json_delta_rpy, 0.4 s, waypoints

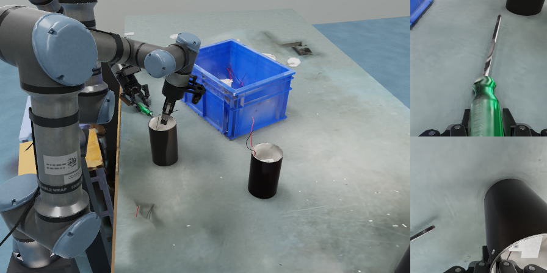R 377 123 135, -30 8 -95, -27 -96 0, 7. L 302 407 19, 39 -65 -65, -86 -51 0, 39. Camera 337 -899 839, 14 78 -61, 98 -18 0

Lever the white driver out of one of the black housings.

{"right": {"position": {"x": -0.5, "y": -2.1, "z": 7.4}, "grip": 0.00}, "left": {"position": {"x": 1.1, "y": -0.3, "z": 7.2}, "grip": 0.00}}
